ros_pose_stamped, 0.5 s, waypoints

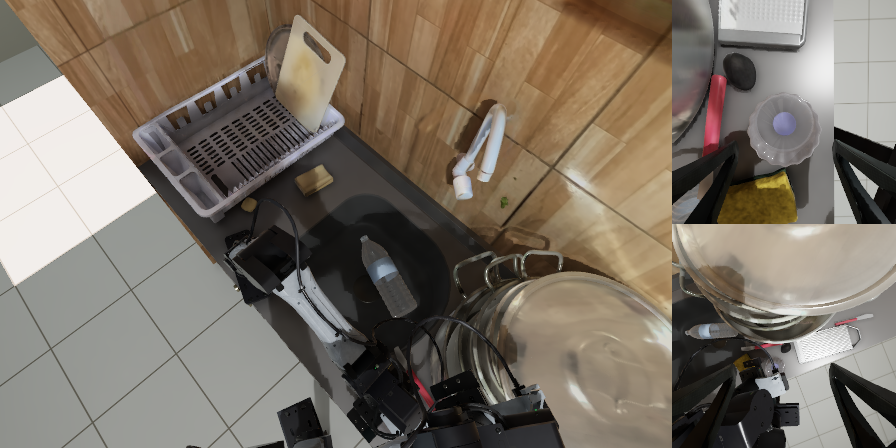R 275 -276 460, 45 0 -90, -1 -100 0, 98. L 184 -219 198, 13 -36 -92, -94 -33 -1, 98. Camera 76 -189 1110, 18 42 -89, 92 -39 0
right_pose: {position: {x: 0.2745, y: -0.2758, z: 0.4595}, orientation: {x: 0.973, y: -0.006, z: 0.229, w: 0.000}}
right_gripper: {position: 0.0982}
left_pose: {position: {x: 0.1842, y: -0.2190, z: 0.1977}, orientation: {x: 0.799, y: -0.569, z: 0.160, w: 0.110}}
left_gripper: {position: 0.0982}

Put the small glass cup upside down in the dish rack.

left_pose: {position: {x: 0.1907, y: -0.2364, z: 0.1714}, orientation: {x: 0.800, y: -0.564, z: 0.170, w: 0.116}}
